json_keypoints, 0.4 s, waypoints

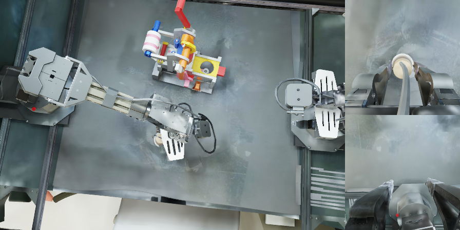R -32 -283 247, -1 27 -96, 100 3 0, 50. L -116 63 70, -7 27 -96, 97 26 0, 36. Camera -196 22 919, 19 1 -98, 9 -100 1
{"right": {"points": [-30.6, -315.3, 362.7, -66.5, -284.1, 247.2, 3.4, -282.1, 247.1]}, "left": {"points": [-107.4, 31.4, 185.7, -88.3, 70.5, 70.4, -142.8, 55.9, 70.2]}}

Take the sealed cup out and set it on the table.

{"right": {"points": [-31.2, -310.5, 357.7, -67.3, -281.6, 241.6, 2.3, -280.1, 241.2]}, "left": {"points": [-106.4, 33.4, 170.3, -105.7, 67.7, 54.9, -125.0, 62.5, 55.0]}}
